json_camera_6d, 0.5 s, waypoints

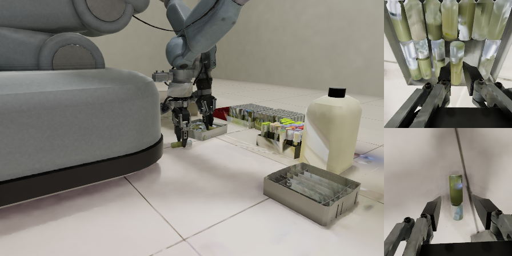R -36 48 889, 0 96 28, -38 -26 89, 49. L 67 -5 1024, 12 98 16, 68 -20 70, 19. Camera 310, 0 -96 -28
{"right": {"position": [-0.036, 0.048, 0.889], "rotation": [-0.923, 0.108, -0.369, -0.385, -0.259, 0.886], "gripper": 0.049}, "left": {"position": [0.067, -0.005, 1.024], "rotation": [-0.722, -0.024, 0.691, 0.681, -0.204, 0.704], "gripper": 0.019}}

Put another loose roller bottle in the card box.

{"right": {"position": [-0.036, 0.048, 0.889], "rotation": [-0.923, 0.108, -0.370, -0.385, -0.259, 0.886], "gripper": 0.050}, "left": {"position": [0.060, 0.004, 1.022], "rotation": [-0.721, -0.027, 0.692, 0.682, -0.201, 0.703], "gripper": 0.009}}
